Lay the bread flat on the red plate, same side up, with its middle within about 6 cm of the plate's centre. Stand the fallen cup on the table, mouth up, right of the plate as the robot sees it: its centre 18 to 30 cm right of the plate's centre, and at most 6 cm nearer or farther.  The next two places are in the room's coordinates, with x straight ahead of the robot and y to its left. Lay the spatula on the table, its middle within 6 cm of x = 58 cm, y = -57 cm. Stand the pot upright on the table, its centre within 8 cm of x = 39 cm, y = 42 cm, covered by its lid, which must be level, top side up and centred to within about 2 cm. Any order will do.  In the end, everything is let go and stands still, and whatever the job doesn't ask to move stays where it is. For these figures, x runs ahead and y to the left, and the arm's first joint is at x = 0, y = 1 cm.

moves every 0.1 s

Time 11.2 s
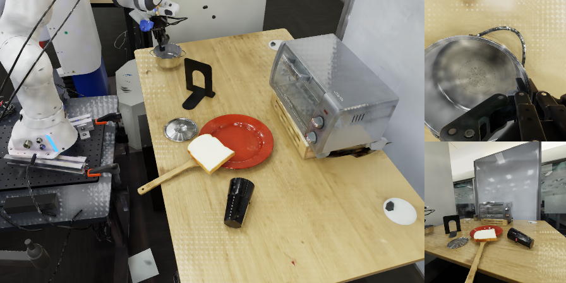C547 R437722591498600500445499583007e401586502

R486500503500496499494
R489499504500497499494
R491499504
R493500504
R493501505
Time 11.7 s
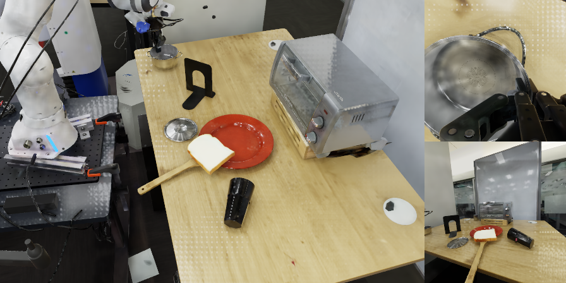C547 R433724591498600500442499581007e400586503

R493501505501499499494
R494501505
R495501504
R496501503
R496501503
R496501503
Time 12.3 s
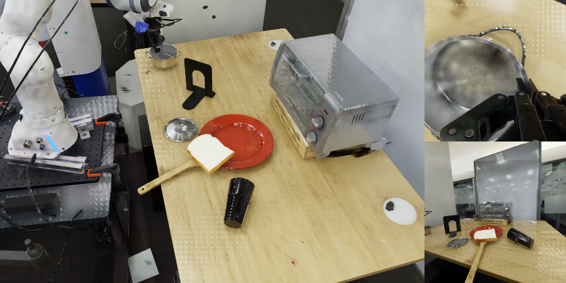C547 R432724592499600500441499581007e400586504

R497501502
R497501502
R498501501
R498501501
R498501501500500500529
R498501501500500500529
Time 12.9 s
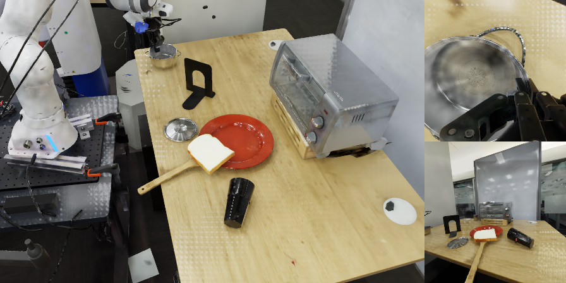C547 R431724592499600501441499581007e400586504

R498500501500500500528
R501498500500500500524
R503496499499500500515
R503496499499500500505
R503496499
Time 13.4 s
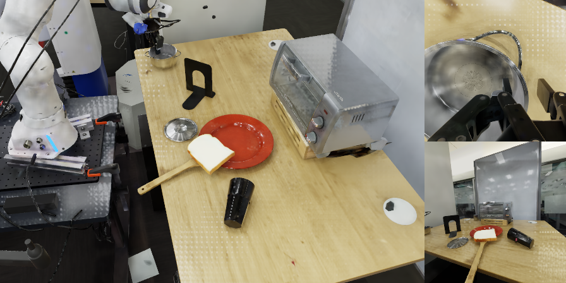C547 R430725593498600501441498581036e400587504

R503496499
R503496499
R502497498
R501498497
R500498497
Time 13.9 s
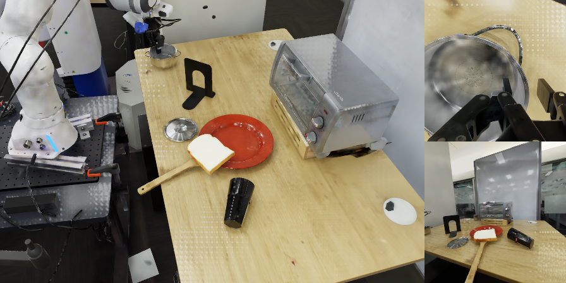C547 R431724593499600501441499581036e400586504

R499499497
R499477496
R499455494
R501454481501497500490
R501462467501496501490
